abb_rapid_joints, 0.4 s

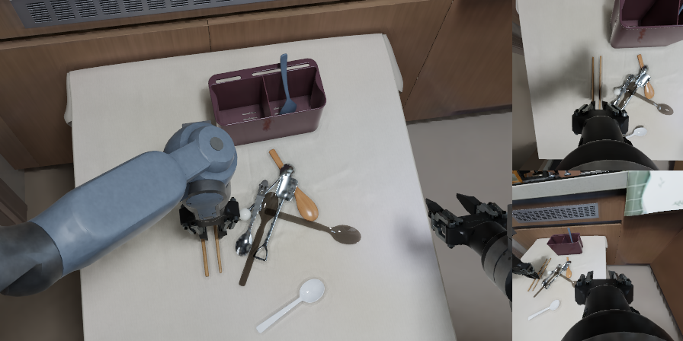R joints -33 20 -56 113 81 9 38, 384 -266 159, 66 10 -74, 6 -99 -9, 47. L joints 8 -68 64 -66 -135 33 -57, 415 89 22, -8 0 -100, 0 -100 0, 21. Camera 106 60 1154, 34 -5 -94, -14 -99 0
T_ROB_R: MoveAbsJ [-33.0,20.2,-55.5,112.9,80.8,8.5,38.0], vmax, fine, tool0;
T_ROB_R: g_MoveTo 47.2;
T_ROB_L: MoveAbsJ [7.9,-68.1,63.8,-65.6,-135.4,33.3,-57.1], vmax, fine, tool0;
T_ROB_L: g_MoveTo 20.9;

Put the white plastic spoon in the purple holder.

T_ROB_R: MoveAbsJ [-33.0,35.3,-49.9,114.6,101.1,10.9,61.0], vmax, fine, tool0;
T_ROB_R: g_MoveTo 48.2;
T_ROB_L: MoveAbsJ [4.7,-46.8,68.6,-96.7,-119.3,19.4,-52.3], vmax, fine, tool0;
T_ROB_L: g_MoveTo 21.6;
